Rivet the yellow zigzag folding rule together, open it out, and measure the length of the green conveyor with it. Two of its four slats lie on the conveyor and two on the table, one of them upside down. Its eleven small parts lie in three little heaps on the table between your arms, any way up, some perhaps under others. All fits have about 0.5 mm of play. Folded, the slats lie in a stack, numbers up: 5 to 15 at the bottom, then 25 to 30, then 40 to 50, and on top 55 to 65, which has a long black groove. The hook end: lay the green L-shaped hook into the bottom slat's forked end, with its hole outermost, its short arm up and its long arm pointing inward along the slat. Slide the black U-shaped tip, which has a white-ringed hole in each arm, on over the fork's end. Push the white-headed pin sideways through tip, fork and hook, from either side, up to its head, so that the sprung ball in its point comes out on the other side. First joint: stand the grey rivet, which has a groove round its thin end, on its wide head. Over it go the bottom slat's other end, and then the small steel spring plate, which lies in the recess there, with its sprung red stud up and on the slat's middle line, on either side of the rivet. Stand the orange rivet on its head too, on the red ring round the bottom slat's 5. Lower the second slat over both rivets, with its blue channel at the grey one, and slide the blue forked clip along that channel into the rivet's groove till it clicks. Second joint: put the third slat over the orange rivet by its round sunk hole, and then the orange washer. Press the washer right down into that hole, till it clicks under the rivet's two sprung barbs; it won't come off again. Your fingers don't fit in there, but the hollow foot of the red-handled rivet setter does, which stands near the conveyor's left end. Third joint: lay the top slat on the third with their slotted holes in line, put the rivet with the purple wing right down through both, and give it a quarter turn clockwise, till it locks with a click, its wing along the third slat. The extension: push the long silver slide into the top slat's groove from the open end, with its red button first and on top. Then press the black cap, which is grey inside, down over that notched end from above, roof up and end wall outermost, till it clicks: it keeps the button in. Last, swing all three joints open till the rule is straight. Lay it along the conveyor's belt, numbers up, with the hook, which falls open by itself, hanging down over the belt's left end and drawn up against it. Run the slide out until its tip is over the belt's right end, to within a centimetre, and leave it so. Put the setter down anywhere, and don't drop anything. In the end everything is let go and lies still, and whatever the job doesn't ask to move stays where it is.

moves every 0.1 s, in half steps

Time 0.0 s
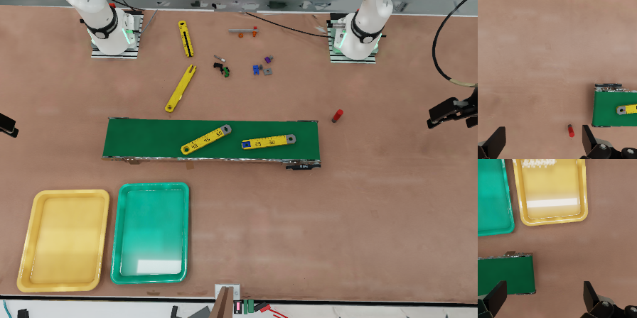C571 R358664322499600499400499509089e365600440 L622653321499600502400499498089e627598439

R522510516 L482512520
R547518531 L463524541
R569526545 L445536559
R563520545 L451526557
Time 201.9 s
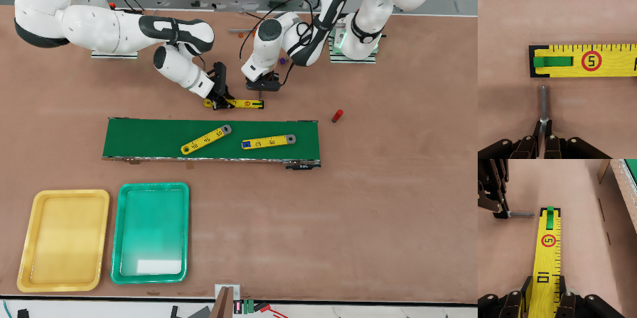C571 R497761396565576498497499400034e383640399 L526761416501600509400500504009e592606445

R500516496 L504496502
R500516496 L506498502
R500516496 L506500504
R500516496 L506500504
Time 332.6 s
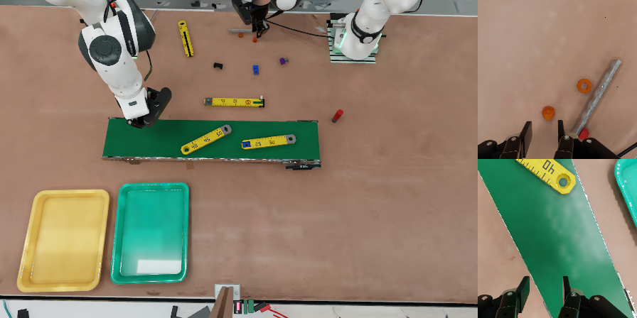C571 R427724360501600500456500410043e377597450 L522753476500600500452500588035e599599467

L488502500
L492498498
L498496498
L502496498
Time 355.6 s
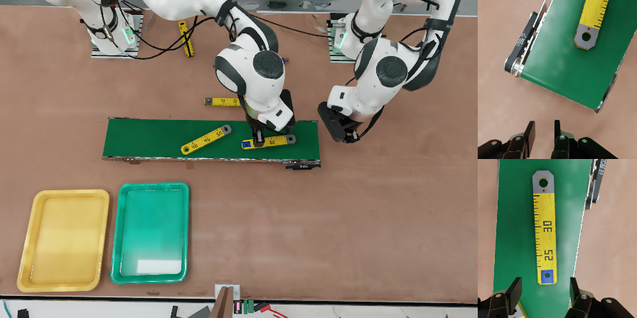C571 R516724345500600495509495401060e427641426 L584726348498600500460499591027e619597444

R520548506510490498500 L516486492498502494500
R520542508510490496500 L516486492498502494500
R520542510510492496500 L516488492498502494500
R520544510510492496500 L512488494
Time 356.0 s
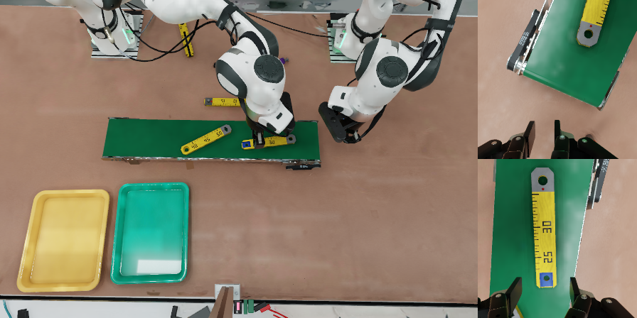C571 R516726344500600496510496401060e427643426 L585725347499600500461500592027e619597444

R520540510510492496500 L506490498
R520538508510492496500 L502494502
R522534508510492494500 L498496504
R520530508510492494500 L496498506
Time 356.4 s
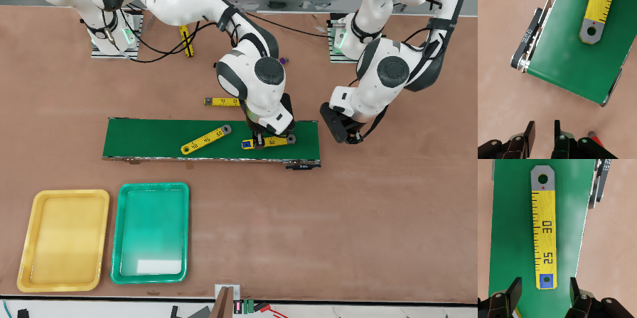C571 R516728344499600496510496401060e427644426 L586725346500600499461501592027e619597444

R520528508510492494500 L496498506
R520528508510492494500 L496498506
R520526508508494496500 L498498506
R516516504504496496500 L500500504
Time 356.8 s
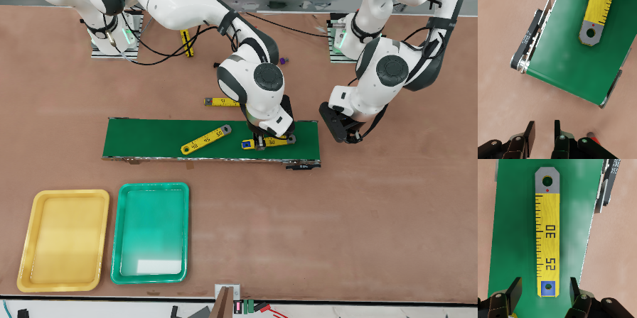C571 R517731345501600499512499401060e428646424 L586724346500600499460501592027e620597444

R512504502
R506494502 L502502504
R502488502 L502502504
R498490502 L500502504
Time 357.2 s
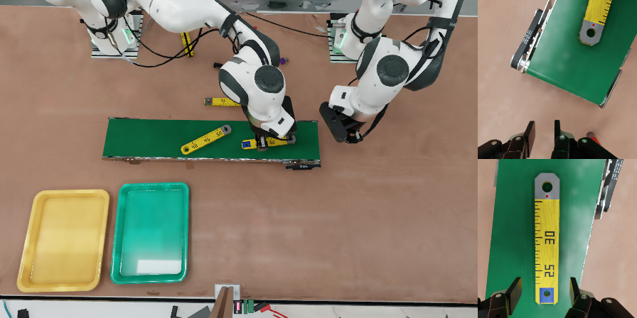C571 R519732345503600500513499401060e428648424 L586724346500600499460501592027e620597444

R496494504
R494498504
R494498504
R494498504
R494498504
R494498504
R494498504
R494498504
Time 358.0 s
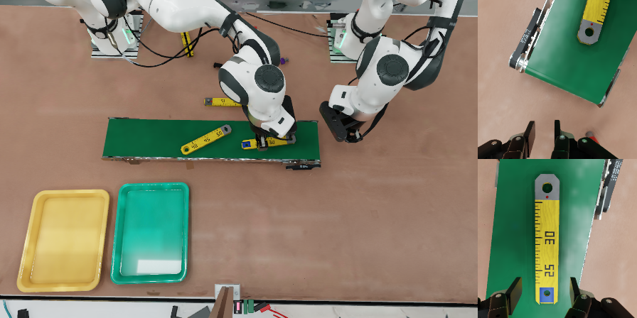C571 R519731345503600500513499401060e428648424 L586724347500600499460501592027e620597445

R494498504
R496500502
hold
hold
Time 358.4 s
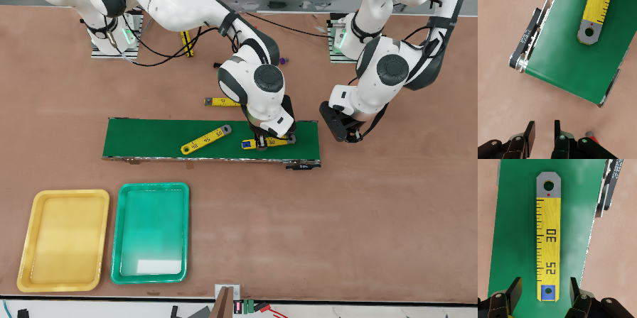C571 R518731345502600500513500401060e428647424 L586724347500600499460501592027e620597445

hold
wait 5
R502516498
R504530498
R504530498
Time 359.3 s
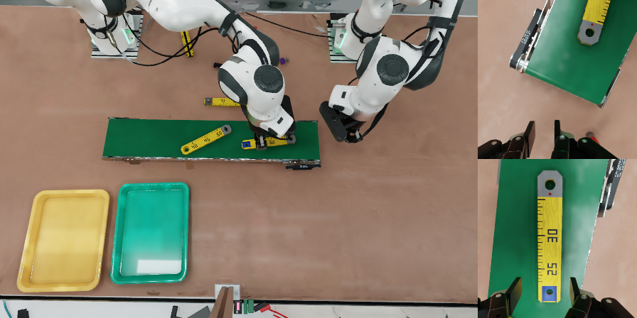C571 R518733346502600500513500401060e428647424 L586724347500600499460501592027e620597445

R504536496
R506538496
R508532494
R508532494
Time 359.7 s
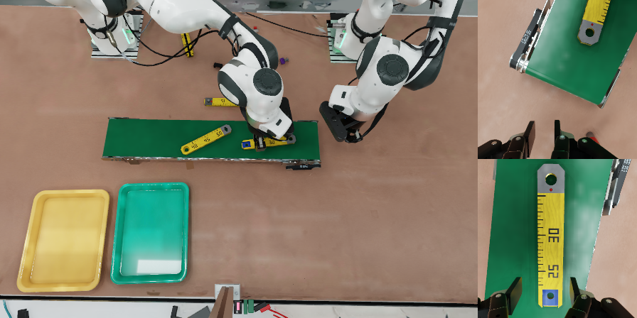C571 R518736346502600500513500401060e428647424 L586724347500600499460501592027e620597445

R510532494
R510532494
R510528494
R510528494
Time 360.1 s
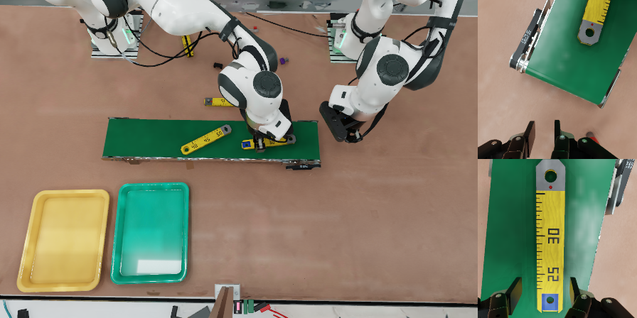C571 R518739346501600500513500401060e429648424 L586724347500600499460501592027e620597445

R510526494
R510524494
R510522494
R512520494
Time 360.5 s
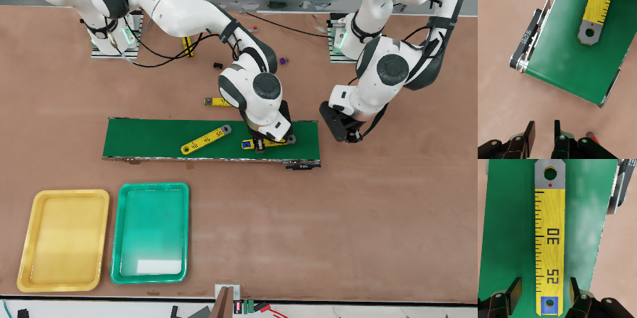C571 R518740346501600500513500401060e429649424 L586724347500600499460501592027e620597445

R512518494
R512516494
R512514494
R512514494
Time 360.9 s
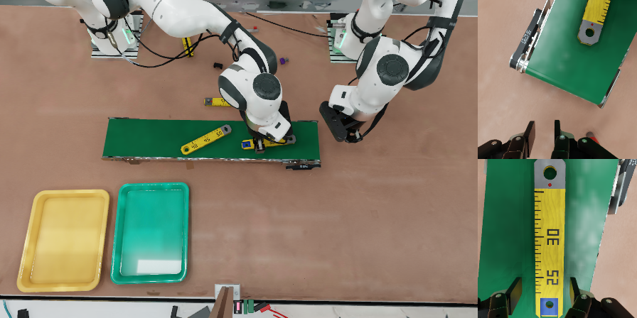C571 R518741346501600500513500401060e429649424 L586724347500600499460501592027e620597445

R510512494
R510508494
R508502496
R508498496
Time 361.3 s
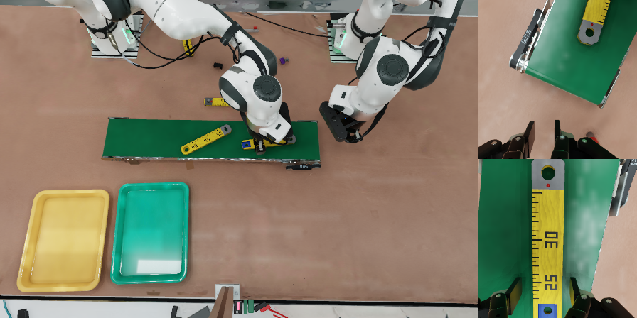C571 R519743346502600500513499401060e429650424 L586724347500600499460501592027e620597445

R506496496
R502496498
hold
R496500500
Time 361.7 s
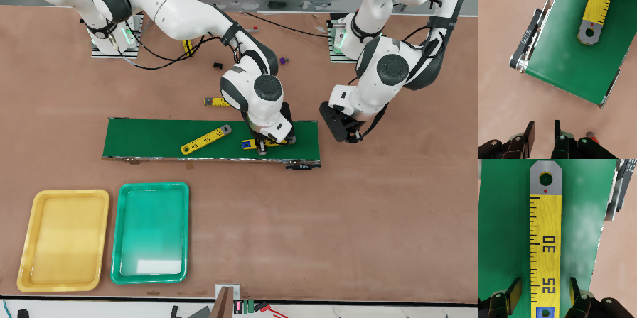C571 R520742345503600499513499401060e430651424 L586724347500600499460501592027e620597445

R494500500
R494500502
R496500502
hold
hold
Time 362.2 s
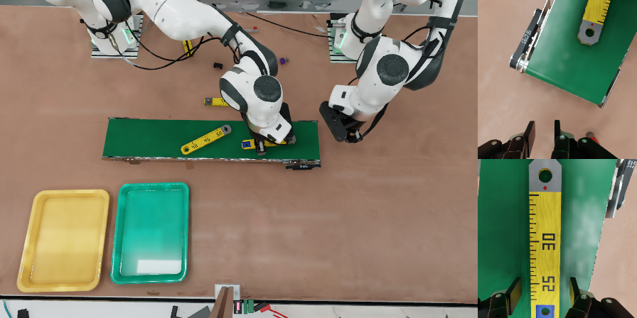C571 R519742345502600500513499401060e429651424 L586724347500600499460501592027e620597445

hold
hold
R500500502502500502460
R500500502502500502460
R502500500500500500460
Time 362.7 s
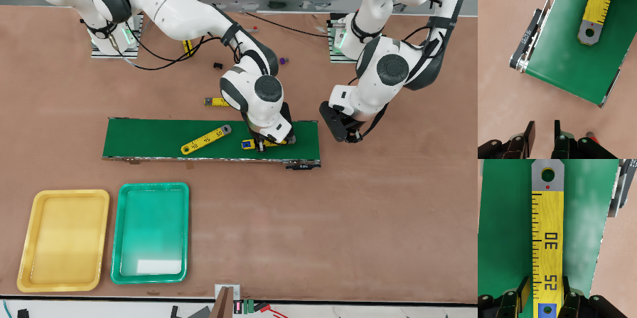C571 R519742346501600500513500401038e429652424 L586724347500600499460501592027e620597445

R502502496500500500460
R500502498500500500466
R500502498500500500466
R500502498500500500466
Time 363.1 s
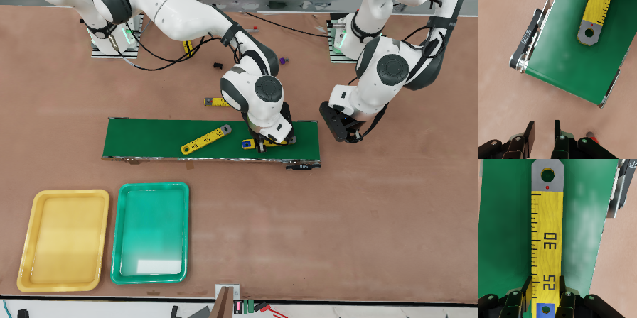C571 R519742346502600500513500401034e430652423 L586724347500600499460501592027e620597445

hold
hold
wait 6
R500486500
R500470500
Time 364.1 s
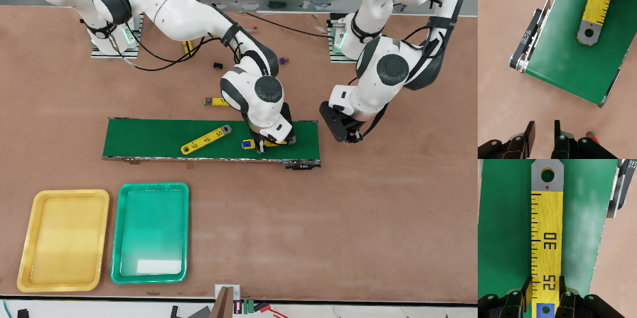C571 R519742346502600500513500401034e429652423 L586724347500600499460501592027e620597445

R486450520500502500490
R475434540
R457440569500504500490
R442450593500506502490
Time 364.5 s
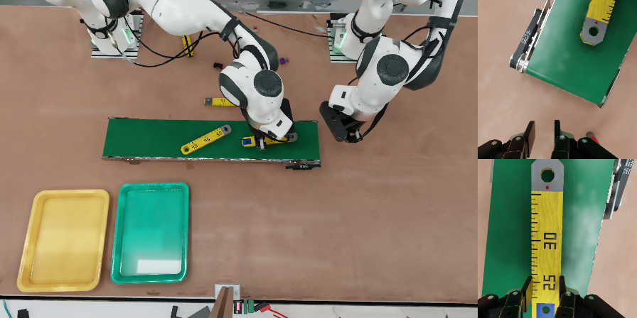C571 R519737348503600500513500401034e428646425 L586724347500600499460501592027e620597445

R428464607500508502490
R416474616500508504490
R408478614500508504490
R404480610498508504490
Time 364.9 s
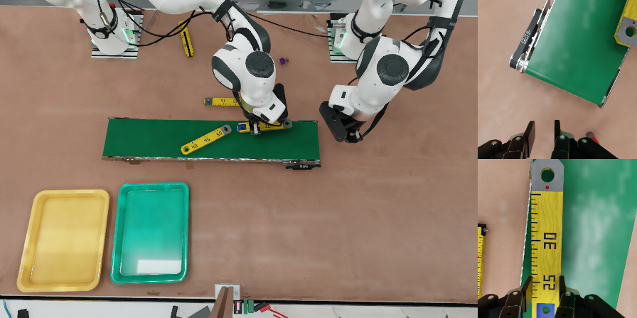C571 R515736359503600501510501400034e425633432 L586724347500600499460501592027e620597445

R402480606498508504490
R402482606496508502490
R402482604496506502490
R402482606496506502490
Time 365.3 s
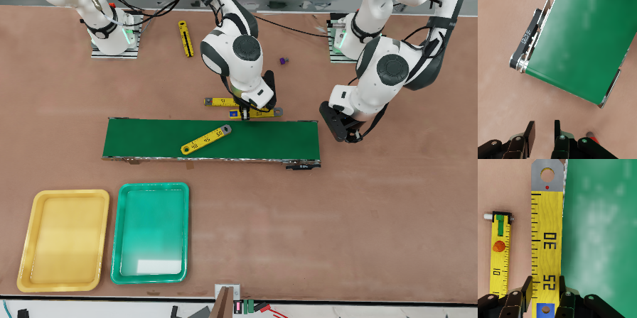C571 R506736374503600502506502400034e418620439 L586724347500600499460501592027e620597445

R402480606494506504490
R404480602494506504490
R404480602494506502490
R404482602494506502490
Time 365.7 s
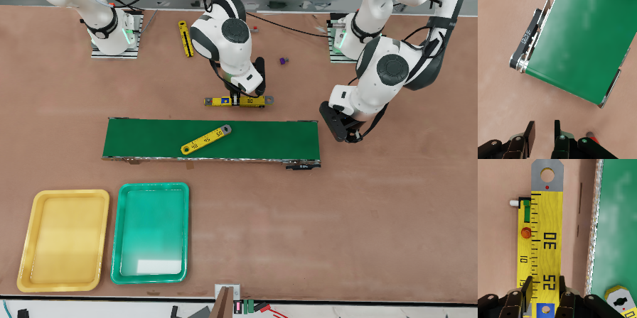C571 R498735387502600502502502400034e412612446 L586724347500600499460501592027e620597445

R404484598494504502490
R408502594494504500490
R414516586494504500490
R421526573494502500490
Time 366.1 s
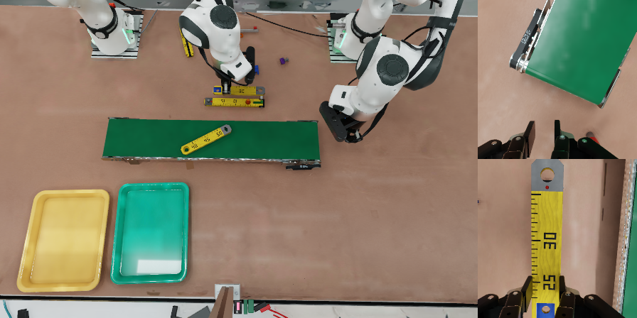C571 R491738398502600502498502400034e406607450 L586724347500600499460501592027e620597445

R431532557494500500490
R443530543
R453524533
R459516529
